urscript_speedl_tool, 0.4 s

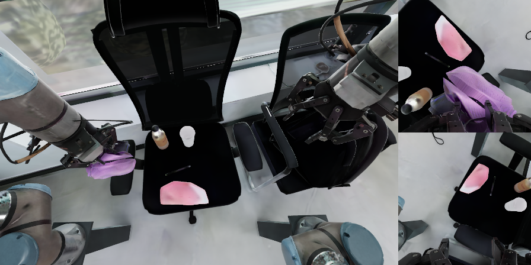R 225 307 176, -17 98 -2, -58 -8 81, 61. L -271 443 159, 0 100 0, -62 0 -78, 36. Camera 950, 0 88 47, 100 0 0

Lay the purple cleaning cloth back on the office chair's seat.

speedl(in_tool([0.000, 0.000, 0.000, 0.00, 0.00, 0.00]), a=5) # right
rq_move(77) # right
speedl(in_tool([0.138, -0.224, 0.128, 0.00, 0.00, 0.00]), a=5) # left
rq_move(254) # left
